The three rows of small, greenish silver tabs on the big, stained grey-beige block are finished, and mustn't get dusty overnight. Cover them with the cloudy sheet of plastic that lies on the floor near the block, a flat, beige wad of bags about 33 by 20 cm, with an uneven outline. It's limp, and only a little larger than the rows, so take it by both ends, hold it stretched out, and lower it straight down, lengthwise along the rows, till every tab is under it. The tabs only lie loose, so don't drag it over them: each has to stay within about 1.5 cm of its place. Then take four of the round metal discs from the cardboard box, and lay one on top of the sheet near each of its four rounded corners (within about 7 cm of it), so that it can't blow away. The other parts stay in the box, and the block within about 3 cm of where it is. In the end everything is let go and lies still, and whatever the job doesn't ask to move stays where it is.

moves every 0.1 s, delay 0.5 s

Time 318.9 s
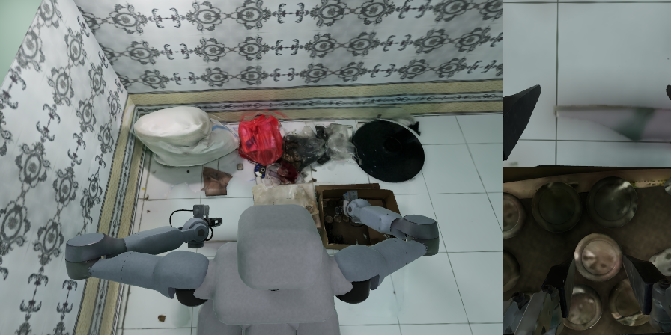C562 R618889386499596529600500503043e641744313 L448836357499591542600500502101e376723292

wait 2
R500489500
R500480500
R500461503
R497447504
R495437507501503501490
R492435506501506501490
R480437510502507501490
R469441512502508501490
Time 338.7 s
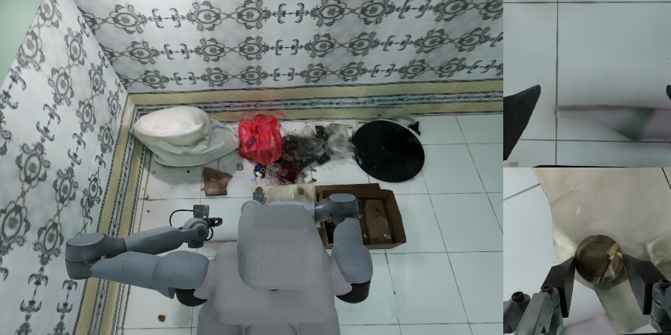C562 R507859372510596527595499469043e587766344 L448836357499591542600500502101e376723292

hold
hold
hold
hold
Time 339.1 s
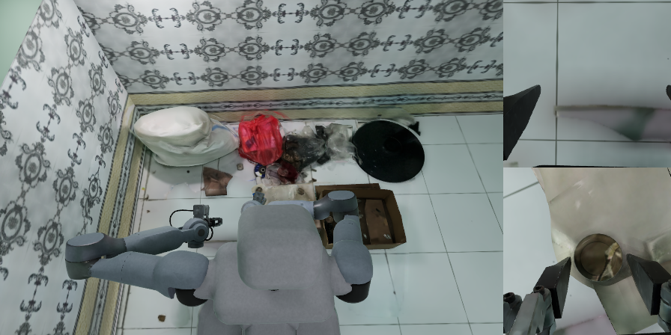C562 R507860372510596527595499469051e587765345 L448836357499591542600500502101e376723292

hold
R500488499
R501476499
R508457499
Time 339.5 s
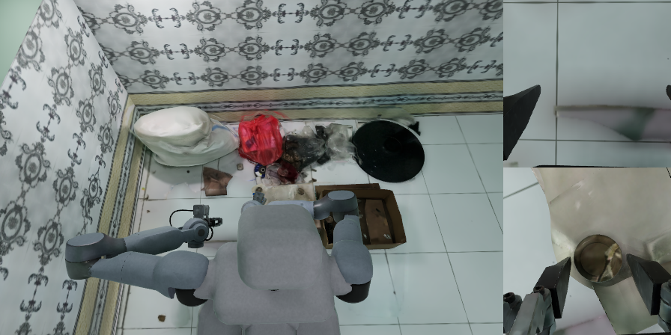C562 R507860372510596527595499469051e587765346 L448836357499591542600500502101e376723292

R517445497501499501500e524465516
R534453492503493501540e543459510
R550466489504487500540
R561483481504485499539
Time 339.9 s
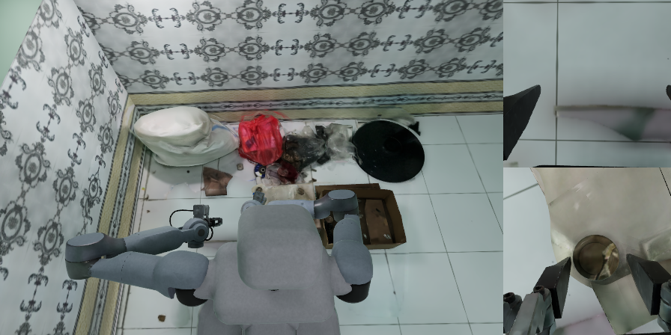C562 R507856372510596527595498469051e590761347 L448836357499591542600500502101e376723292

R560488481505483500521
R562492477503482500510e570461458
R563492478503482500500e568458446
R561492479504484499500
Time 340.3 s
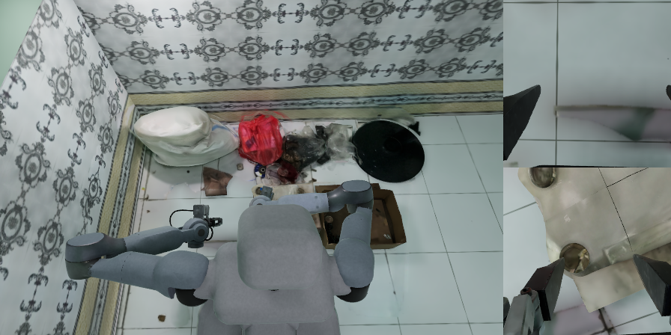C562 R525837369507595531598499480086e608747346 L448836357499591542600500502101e376723292

R559494478503486499500
R546495481501490500500
R537496486501495500500
R524497492501497500500
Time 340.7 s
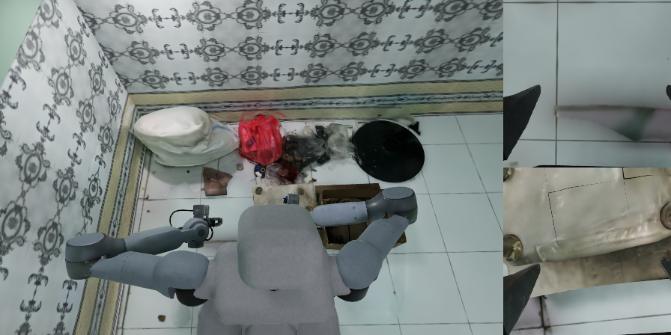C562 R550834363498592539600500506101e634732328 L448836357499591542600500502101e376723292

R519499493500498500500
R508498497
R503499499
hold
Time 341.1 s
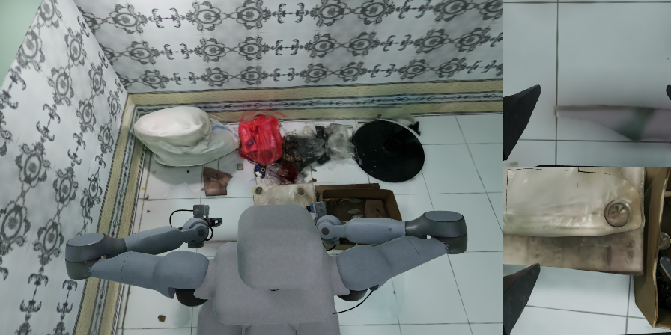C562 R567832358492591541598500519101e649721308 L448836357499591542600500502101e376723292

hold
hold
hold
hold
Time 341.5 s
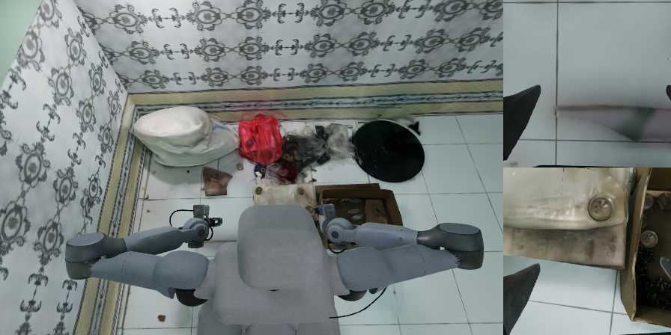C562 R572832356492591541598499520101e652717300 L448836357499591542600500502101e376723292

hold
hold
hold
hold
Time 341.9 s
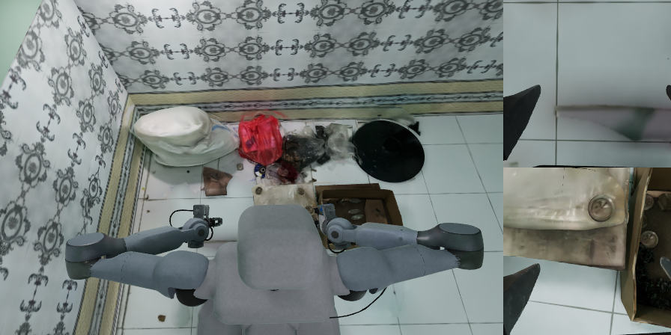C562 R572832356492591541598499521101e652717300 L448836357499591542600500502101e376723292

hold
hold
hold
hold
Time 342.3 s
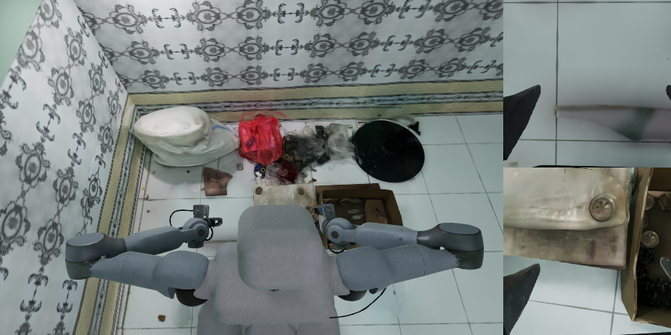C562 R571832356492591541598500521101e652717300 L448836357499591542600500502101e376723292

done
